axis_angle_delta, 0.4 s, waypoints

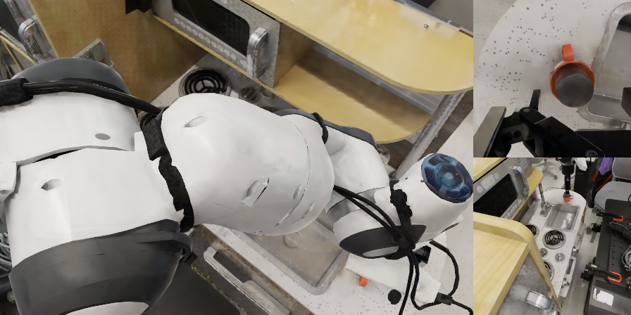R 602 -378 86, -1 2 -100, -31 95 2, 83. Camera 239 -364 913, 37 34 -87, 68 -74 0

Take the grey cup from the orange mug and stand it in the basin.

position: 0.3 -0.1 -5.3; rotation: -0.28 -0.24 0.93 1.6; gripper: 8.4
